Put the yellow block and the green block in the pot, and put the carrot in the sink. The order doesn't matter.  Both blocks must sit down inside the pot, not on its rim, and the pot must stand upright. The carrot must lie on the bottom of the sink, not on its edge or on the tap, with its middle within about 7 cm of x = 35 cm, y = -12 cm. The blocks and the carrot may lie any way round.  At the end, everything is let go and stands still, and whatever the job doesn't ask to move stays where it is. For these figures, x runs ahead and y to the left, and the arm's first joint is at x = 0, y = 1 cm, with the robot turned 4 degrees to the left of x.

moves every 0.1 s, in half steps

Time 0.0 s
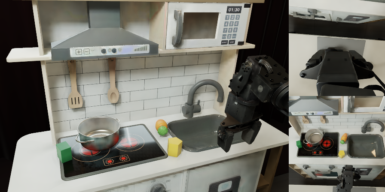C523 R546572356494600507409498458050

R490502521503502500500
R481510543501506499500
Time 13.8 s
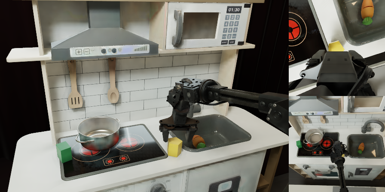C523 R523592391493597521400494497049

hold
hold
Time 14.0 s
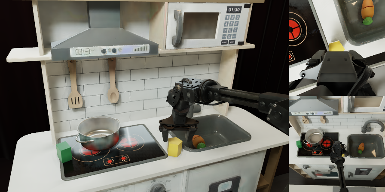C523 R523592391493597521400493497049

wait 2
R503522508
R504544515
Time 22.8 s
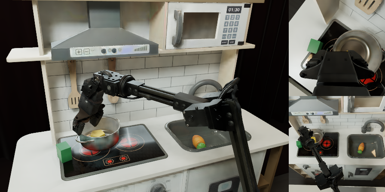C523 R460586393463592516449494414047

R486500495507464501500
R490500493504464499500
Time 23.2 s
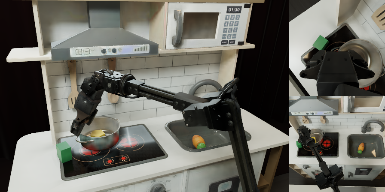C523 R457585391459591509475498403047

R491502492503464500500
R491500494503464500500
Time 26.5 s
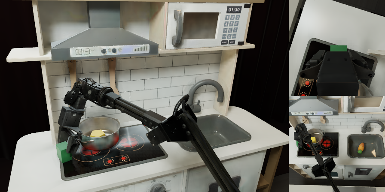C523 R449595381477593472563493423047

R494520494
R499508499503500500460
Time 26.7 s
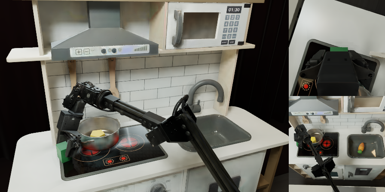C523 R448597381477593472563492423047

R499502501503500500460
R497500500501500501466
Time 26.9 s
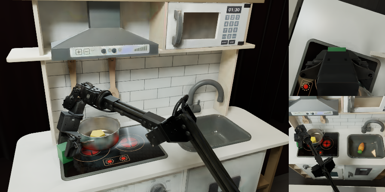C523 R448598381477593472563492423035

R499500501501500501466
R499498501503502503466
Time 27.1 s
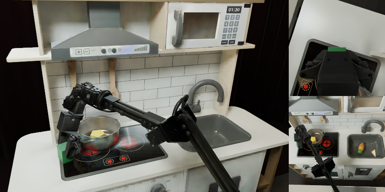C523 R448598381477593472563493423035

R503488506500502500490
R509478511497504497490
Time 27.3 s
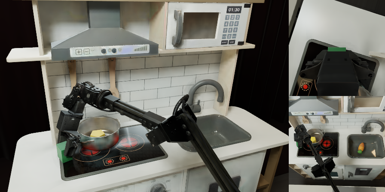C523 R448596381476593473564494423035

R510460513
R510450510
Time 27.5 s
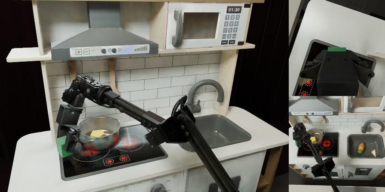C523 R449591381477593472565493424035

R504470507
R502492507
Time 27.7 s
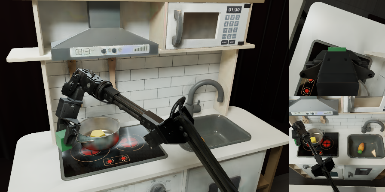C523 R449589381477593473565494424035

R503502506
R504500504
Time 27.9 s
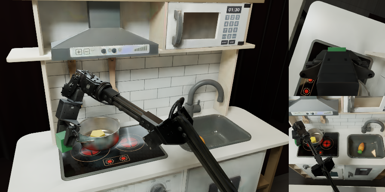C523 R449589381477593473565494424035

R504498504
R504500504
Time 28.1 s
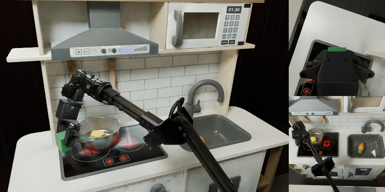C523 R449589381477593473564493424035

R503498506
hold
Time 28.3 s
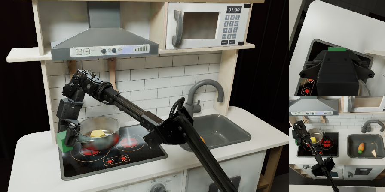C523 R449589381477593473564493423035

hold
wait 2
R500484503507504515490
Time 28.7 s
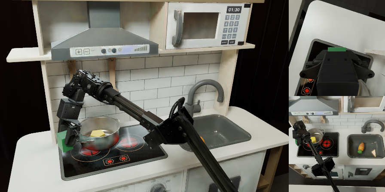C523 R449590382476593473562493422035

R500466506516508527490
R507452507515518528490
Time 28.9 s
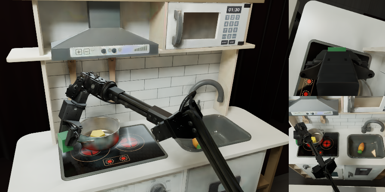C523 R449588383468592478559501419035

R507446507512528528490
R510458510507532521490
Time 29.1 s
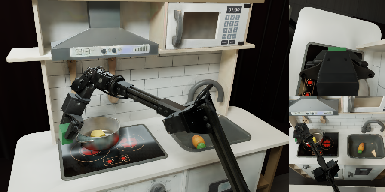C523 R449585383460590484552508415035

R512466514505534518490
R512470517506534517490
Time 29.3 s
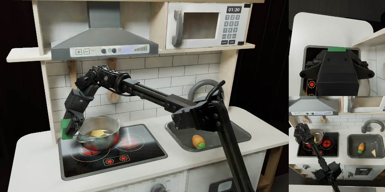C523 R450582385453588490541511409035

R513474518504534515490
R514476520502534516490
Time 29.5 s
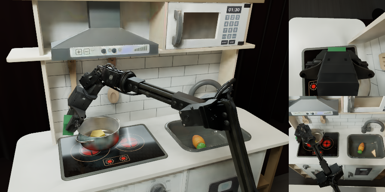C523 R451580387446584498525513404035

R514482522500534514490
R514486522500536514490
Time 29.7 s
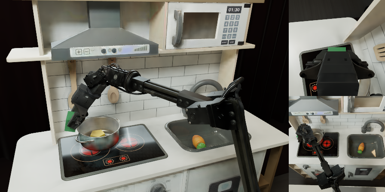C523 R453578390442582504511513401035

R514490522499536513490
R516492521497534511490
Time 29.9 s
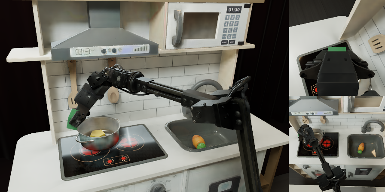C523 R454578392440580510497511401035

R514492522499534513490
R514496522497534511490
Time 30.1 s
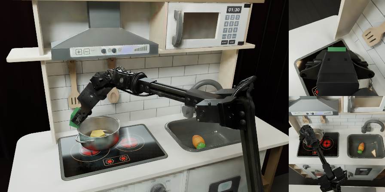C523 R456578395439577517484509402035

R516498521496534510490
R514500520494534509490
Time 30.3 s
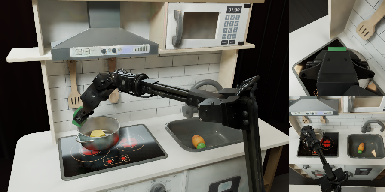C523 R457578397439576521474506404035

R513500521494534509490
R512508522493536507490
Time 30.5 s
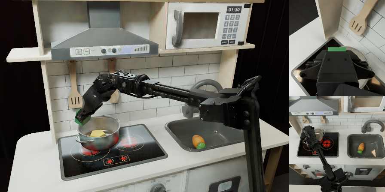C523 R459579400441576528458501409035

R513514521492534506490
R512512520490534504490
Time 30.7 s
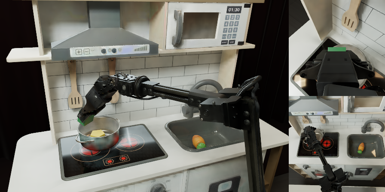C523 R461580402443575533446496416035

R510512518490534502490
R507514513490530502490
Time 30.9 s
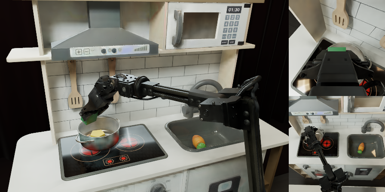C523 R462581403446576536438493422035

R502514510490530502490
R504520510489532497490
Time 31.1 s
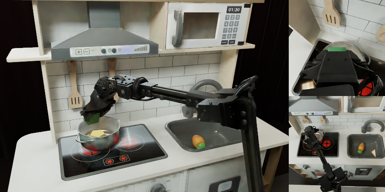C523 R464583406451577540426488433035

R507522513487532496490
R506526511486530495490
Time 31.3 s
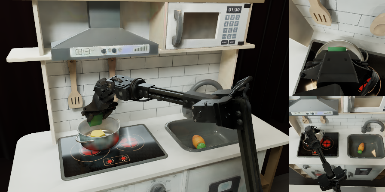C523 R466585408457580542419486444035

R504528513487530493490
R502534507486518489490
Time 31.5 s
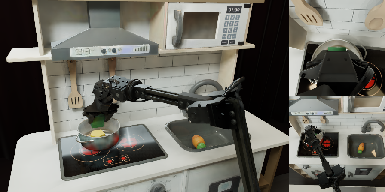C523 R467588409464583541413485453035

R496532499486508486490
R494528497487504487490
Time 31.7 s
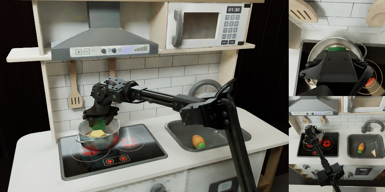C523 R467591409469587538411488457035

R494522497490502493490
R496518496491500492490
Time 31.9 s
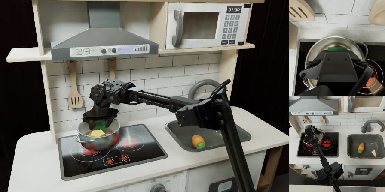C523 R467593410472589536410489458035

R499516499490498490490
R497516500490498490490
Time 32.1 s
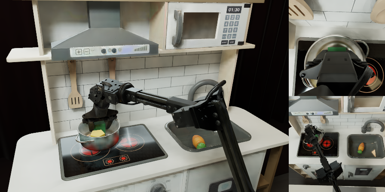C523 R467594409475591533409490459035

R499518501491498489490
R500516500493496490490
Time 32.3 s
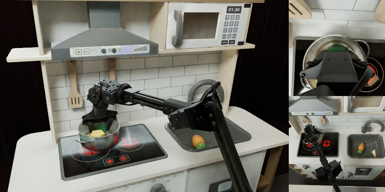C523 R467595409478593531409492460035

R499510499496496496514
R494504497499496499510
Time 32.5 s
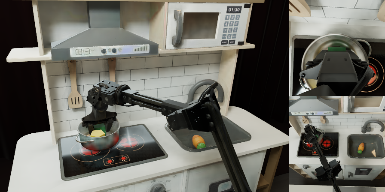C523 R467597409480594529409493459040

R494498497500496500508
R497500497
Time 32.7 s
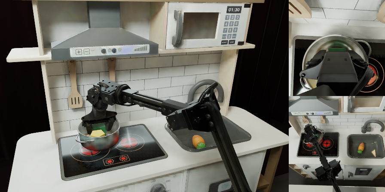C523 R467596409479593529409493459045

R497502497
R496502496
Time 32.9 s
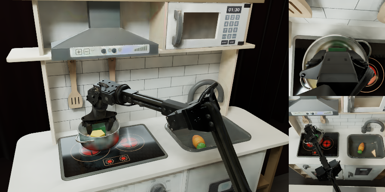C523 R467596409479593529409493459045

hold
hold
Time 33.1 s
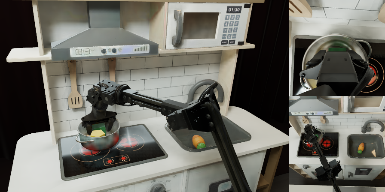C523 R467597409479594529409493458045

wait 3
R497474500507500507500
R494448497516500515500
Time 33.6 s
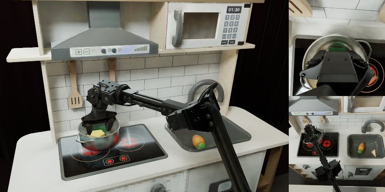C523 R467595409478593530410492458045

R509442503516504515500
R521438510514508514500
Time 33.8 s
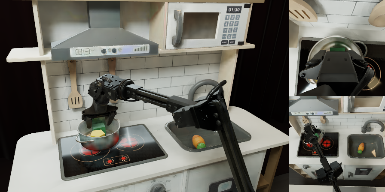C523 R467590409474590534410490457045

R550442512513516513505
R574442513511520511505
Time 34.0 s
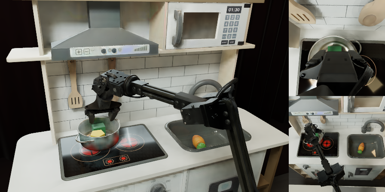C523 R472585409472589537409488461048

R585452516507522507500
R582468516503522503500
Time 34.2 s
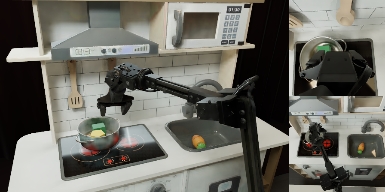C523 R480581410474588540407487467049

R579482513500522500500
R560486510500516500500
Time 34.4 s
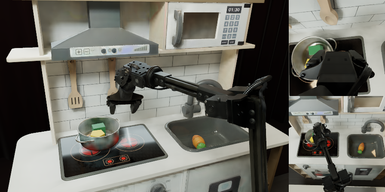C523 R486580411476588541405487472049

R554496510497514497500
R552506506493512496500
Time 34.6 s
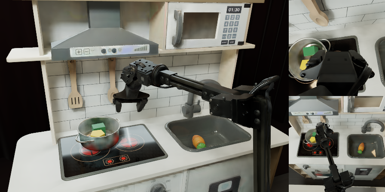C523 R491580412478589541404488476049

R551510505491512494500
R545506505496510496500
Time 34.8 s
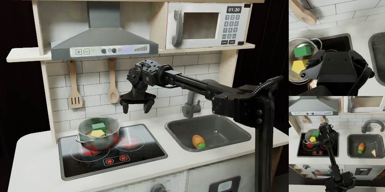C523 R496582413482590540403489480049

R531502502497506497500
R525504502494504497500
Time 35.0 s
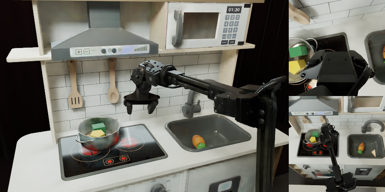C523 R498582413484591538402490482049

R521504504494504497500
R523502505494506497500
